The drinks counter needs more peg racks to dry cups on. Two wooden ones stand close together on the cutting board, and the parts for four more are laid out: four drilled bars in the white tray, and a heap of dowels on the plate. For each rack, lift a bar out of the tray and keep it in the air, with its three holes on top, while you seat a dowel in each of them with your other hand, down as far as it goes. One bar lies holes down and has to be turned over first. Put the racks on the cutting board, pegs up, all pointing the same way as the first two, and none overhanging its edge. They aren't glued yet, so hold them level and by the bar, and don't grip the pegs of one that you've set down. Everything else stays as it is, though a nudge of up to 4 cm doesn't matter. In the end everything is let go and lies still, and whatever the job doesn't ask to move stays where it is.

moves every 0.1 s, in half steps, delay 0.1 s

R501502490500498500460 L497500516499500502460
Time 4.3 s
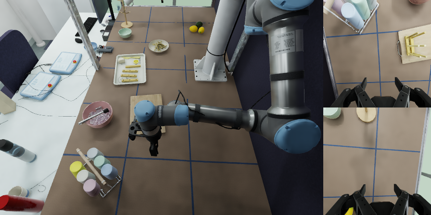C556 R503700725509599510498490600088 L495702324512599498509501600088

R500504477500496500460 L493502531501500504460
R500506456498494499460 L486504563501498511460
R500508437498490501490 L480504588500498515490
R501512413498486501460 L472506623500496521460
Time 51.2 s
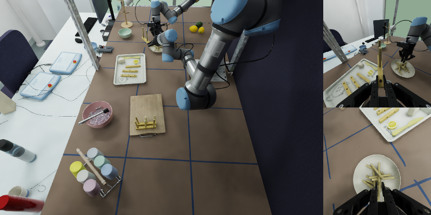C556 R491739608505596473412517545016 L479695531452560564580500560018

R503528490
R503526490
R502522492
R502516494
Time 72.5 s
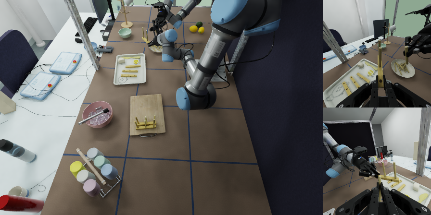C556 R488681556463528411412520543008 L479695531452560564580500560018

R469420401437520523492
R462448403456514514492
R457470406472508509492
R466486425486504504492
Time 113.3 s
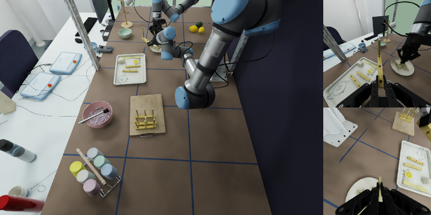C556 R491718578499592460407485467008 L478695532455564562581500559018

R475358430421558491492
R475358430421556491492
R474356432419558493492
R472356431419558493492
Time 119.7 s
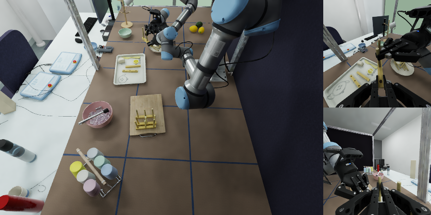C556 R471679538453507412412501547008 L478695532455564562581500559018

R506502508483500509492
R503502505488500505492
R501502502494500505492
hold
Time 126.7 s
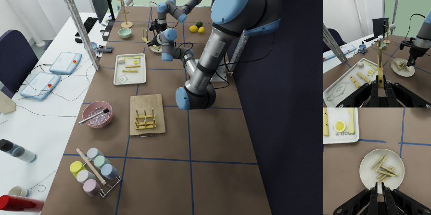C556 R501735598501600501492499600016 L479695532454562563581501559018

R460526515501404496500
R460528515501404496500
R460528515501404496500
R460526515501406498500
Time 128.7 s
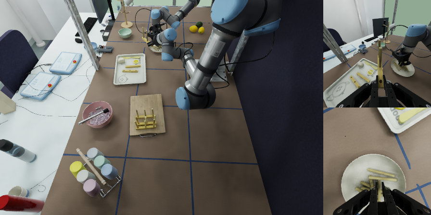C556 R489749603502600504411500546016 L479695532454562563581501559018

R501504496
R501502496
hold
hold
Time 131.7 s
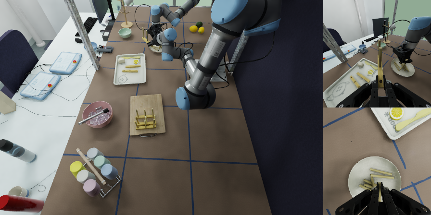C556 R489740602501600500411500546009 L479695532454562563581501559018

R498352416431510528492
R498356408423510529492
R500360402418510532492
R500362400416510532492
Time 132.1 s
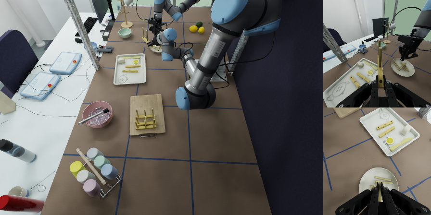C556 R488723592490596475413503549009 L479695532454562563581501559018

R500364400415510533492
R500364400415510533492
R499366404416510532492
R502366402416510532492
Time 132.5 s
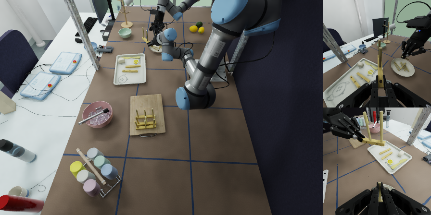C556 R487706580475579445414509551009 L479695532454562563581501559018

R502366402414510531492
R503366403414510531492
R502364402414510531492
R501364404414510531492
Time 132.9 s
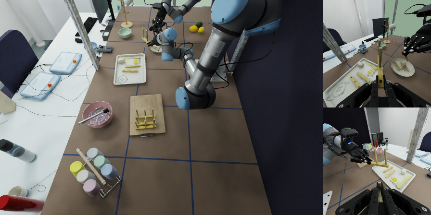C556 R487690568463551423415514550009 L479695532454562563581501559018

R498364399414510531492
R494366394414512531492
R481390386428510527492
R470412381441508522492
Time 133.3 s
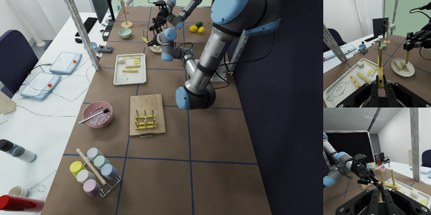C556 R486674555455516412414520548009 L479695532454562563581501559018

R466446390461506513492
R463470399477502508492
R468486424486502504492
R476494445493500502492
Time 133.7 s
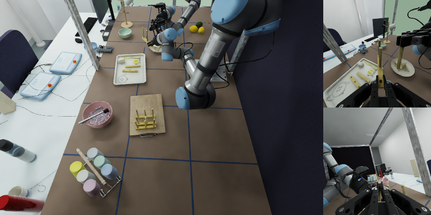C556 R482666542452495412414523546009 L479695532454562563581501559018

R485498464
R492500479
R497500489
R500502494
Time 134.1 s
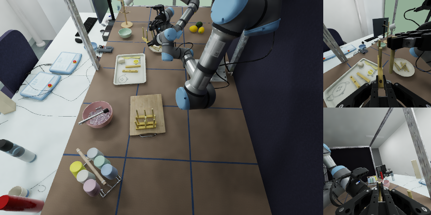C556 R480665537452493413414523545009 L479695532454562563581501559018

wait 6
R495500496
R490500493
R483500487502500499492
R477502481
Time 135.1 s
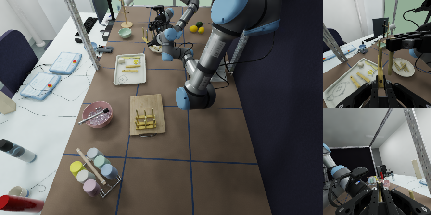C556 R480666536452493412414524545009 L479695532454562563581501559018

R470506475503500497492
R467512470504500495492
R477522472
R488532478
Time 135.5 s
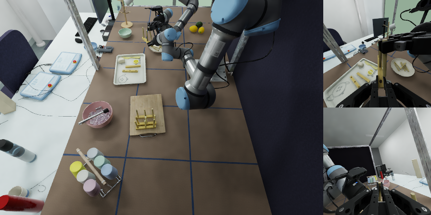C556 R477667533452495412414524545009 L479695532454562563581501559018

R497534482
R504534487
R505528489
R506522493
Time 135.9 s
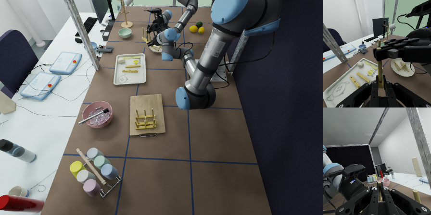C556 R476670530452496412415525546009 L479695532454562563581501559018

R504518495
R501514498
R500512500
R498508501
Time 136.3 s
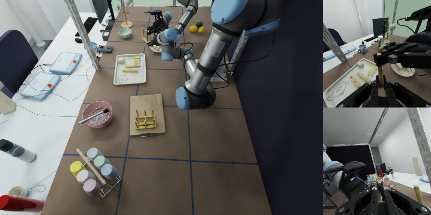C556 R476673530452496412415525546009 L479695532454562563581501559018

R498506501
R498504501
R497504503
R497502503
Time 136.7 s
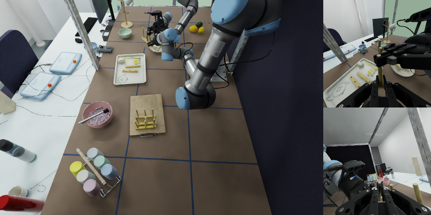C556 R476674530452496412415525546009 L479695532454562563581501559018

R497502503
R494502505
R494504505
R494504505
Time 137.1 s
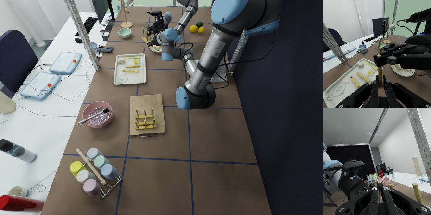C556 R476674530452496412414525545009 L479695532454562563581501559018

R495504503
R497502503
R498502501
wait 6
R499502502
R499502502
R499502502
R499502502
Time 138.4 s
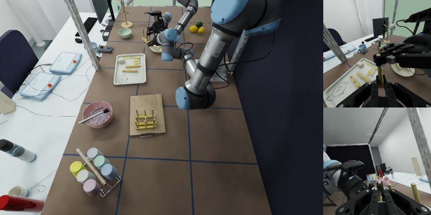C556 R476674530452496412415525546009 L479695532454562563581501559018

R499500502
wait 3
R502498499503500505492
R506498495506500508492
R509498492511500512492
R512498489514500515492
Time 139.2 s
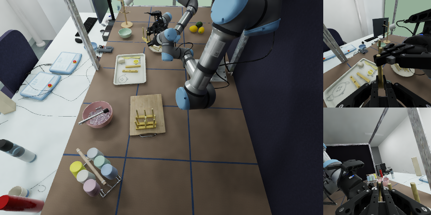C556 R476675530452496412414523546009 L479695532454562563581501559018

R514500487516500517492
R515500486517500520492
R517502486517500520492
R515504486517500520492
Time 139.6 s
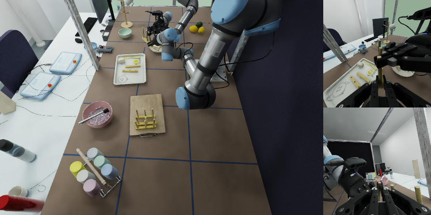C556 R477674529452498412413514547009 L479695532454562563581501559018

R514504487516500517492
R514506487514500515492
R511506491511500512492
R509506492507500506492
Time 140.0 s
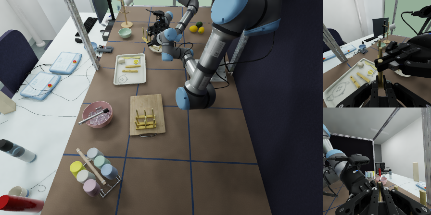C556 R478675528452500412412505548009 L479695532454562563581501559018

R506504495
R504504495
R503504497
R503502497
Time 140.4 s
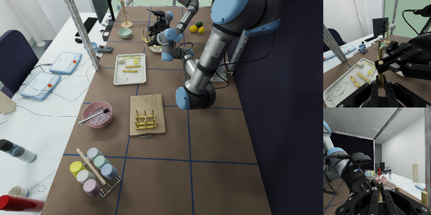C556 R479675527452501412412502548009 L479695532454562563581501559018

R503502497
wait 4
R501502498500498500514
R501502498500498500508
R501500498500498500508
R500502500500500500508
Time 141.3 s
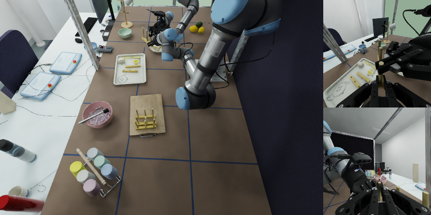C556 R479676527452501412412502548012 L479695532454562563581501559018

hold
hold
hold
hold
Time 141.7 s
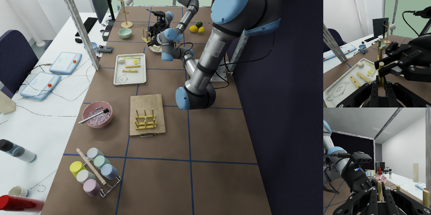C556 R479676527452501412412502548016 L478695532454562563581501559018

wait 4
R505498506
R509498513
R521500535
R530500555
R538512584512492503500
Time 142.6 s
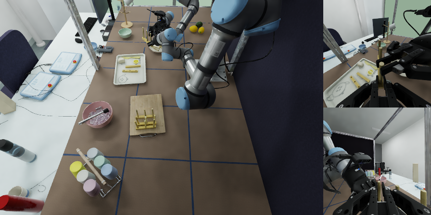C556 R480675529452501412412502548016 L479695532454562563581501559018

R540524606521484506500
R531546615539472509500 L499504496502498501490
R519562620554462514500 L499508489
R509578619566454515500 L500512477502494501490
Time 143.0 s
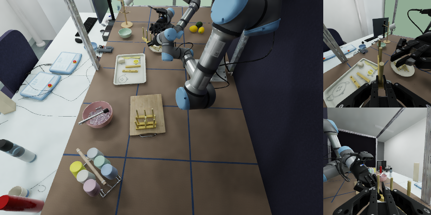C556 R484678540457507410410496542016 L478695532454562563581501559018

R502586620572450517500 L502516465500492500490
R498590620576448518500 L504528449500488500490
R496594622578446519500 L508536436500484500490
R493594623578446517500 L508546417500480500490
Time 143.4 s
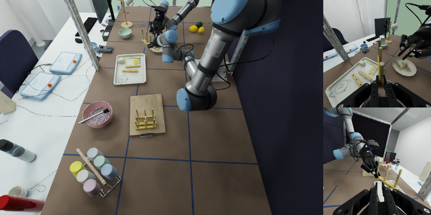C556 R485688553474532409404480520016 L478697528451562562579501561018

R493594623578446517500 L510550403501476498490
R493594623577446516500 L509554384501472498490
R495592624577446516500 L511554370501468498490
R496588622577446516500 L510554351500464500490
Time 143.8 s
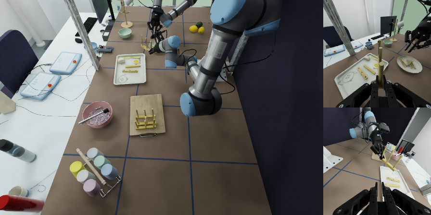C556 R484700568490559420405470489016 L479702516446562557573500569018

R495588624577444516500 L512554339500462500490
R495588624577444516500 L511554326500458500490
R497588624577444516500 L512554318502456501490
R497588624577444516500 L511554312502454501490
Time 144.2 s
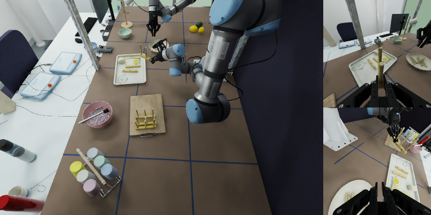C556 R483711582500582443413471459016 L480709497437562547561500580018

R496588626578444517500 L510554309502454501490
R498582620575448516500 L509554307500454500490
R500578613569452514500 L509554307500454500490
R499564596559458511500 L507554306500454500490
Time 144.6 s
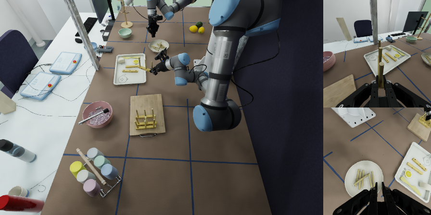C556 R482722596503596472427483433016 L480716474429562535544500590018

R499554581552464509500 L507554306500454500490
R499540560538472507500 L506554310500454500490
R498528543527480506500 L507554314499454502490
R498518527518488503500 L506554324499458502490
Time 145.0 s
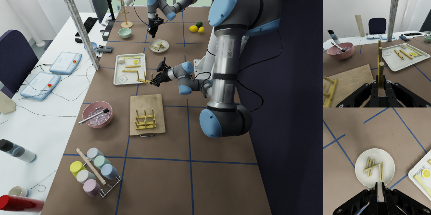C556 R482729606501600494439496421016 L481722451424562520526500597018

R500510515510492501500 L505554335499460502490
R500506506506496502500 L502556351500464500490
L503558363500466500490
L502558380500472500490
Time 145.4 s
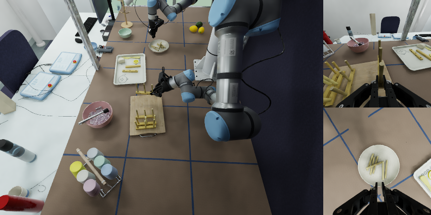C556 R482730609500600500443500418016 L481728431421561507509500600018

L502558394500474500490
L501558411500480500490
L501558425500482500490
L502562444500488500490
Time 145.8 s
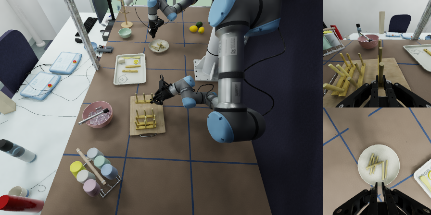C556 R482730609500600500443500418016 L481735418421561498498500600018

L502564459500490500490
L502562473
L502560486
L502550494
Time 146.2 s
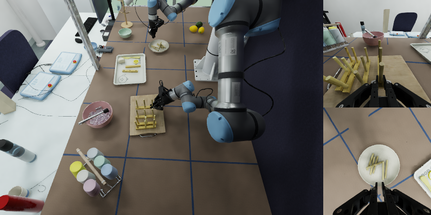C556 R482731609500600500443500418016 L481742412421561495493500600018

L502540499
L502530499
L502524501
L502516501
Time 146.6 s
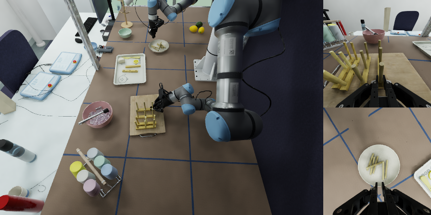C556 R482731609500600500443500418016 L481747412421561494492500600018

L502512501
L502508501
L502504501
L502504501
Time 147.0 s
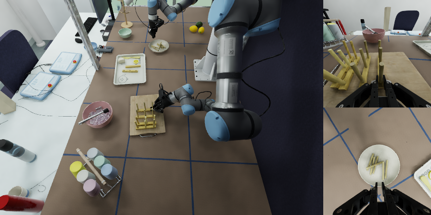C556 R482731609500600500443500418016 L481748412421561494492500600018

hold
hold
hold
hold
L502504501
L502504501
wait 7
L502504499499500498514
L502504499499500498514
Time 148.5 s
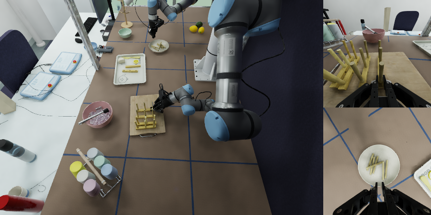C556 R482731609500600500443500418016 L481749412421561494492499600018

L502504499499500498514
L502504499499500498514
L502502499499500498514
hold
